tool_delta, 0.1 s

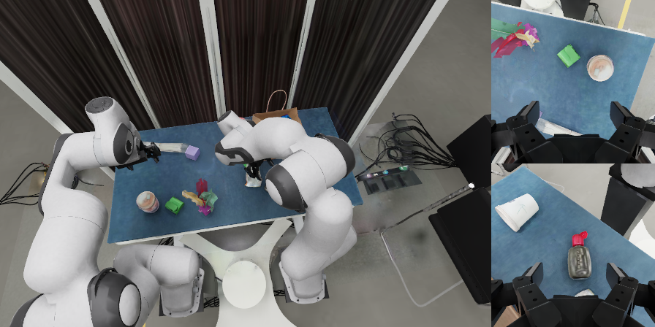R 74 1055 519, 51 80 -31, -60 7 -79, 76. L -385 852 454, 0 100 0, -94 0 -33, 84. Camera 1202, -1 88 47, 100 2 0

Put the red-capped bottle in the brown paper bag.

R483502506499504492501 L500500500500500500499
